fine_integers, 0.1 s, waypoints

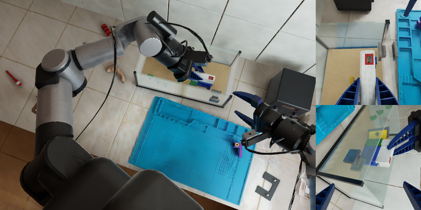R 498 -39 170, 8 88 -47, 14 46 88, 99. L 502 127 159, 30 -63 -72, -91 -42 -1, 22. Camera 127 12 1055, 21 17 -96, 64 -77 0
49806,-3877,17025,-2539,-26814,-16151,9878,50250,12662,15922,21806,-14023,8912,2156

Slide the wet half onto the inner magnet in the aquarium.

49816,-3884,17055,-2577,-26830,-16188,9856,50038,12723,14969,21838,-13916,8840,0
